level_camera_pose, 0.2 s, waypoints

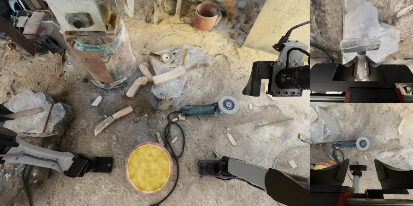R 353 410 197, 0 89 46, 100 1 -1, 87. L -692 592 156, -20 98 4, -25 -9 96, 26. Camera 704, -1 94 35, 100 1 0
R588603299500589546600501499087 L327648289480598504475491596026

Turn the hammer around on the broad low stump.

L329641293476596514503486599014
